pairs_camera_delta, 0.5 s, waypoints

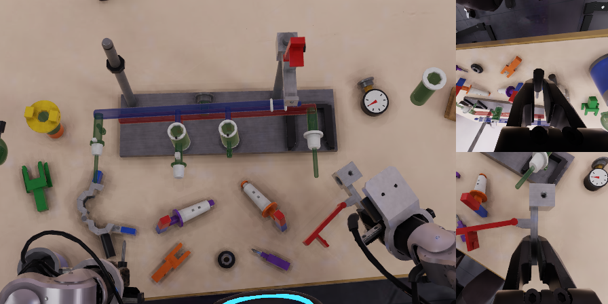R 196 84 881, -37 -23 90, 82 -54 20, 9. L -150 171 854, 15 3 99, -99 -1 15, 12. Camera 927, 0 -28 -96

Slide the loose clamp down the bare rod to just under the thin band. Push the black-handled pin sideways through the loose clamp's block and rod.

R: position x=-98 y=-31 z=-31 rotation rx=+7.2 ry=-23.3 rz=+17.4 grip=-9 | L: position x=+19 y=-26 z=-21 rotation rx=-0.9 ry=+26.5 rz=-22.8 grip=-12
